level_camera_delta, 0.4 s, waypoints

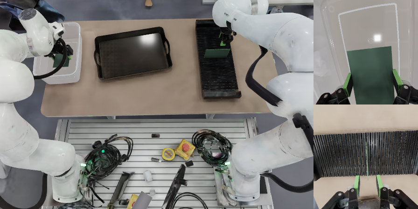R 297 869 709, -2 100 0, 2 0 -100, 35. L -514 1003 709, -1 99 10, 100 0 8, 80. Camera 1038, -1 92 40, 100 2 0

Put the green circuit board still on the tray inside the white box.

R500500500500500500500 L501515500500500500488
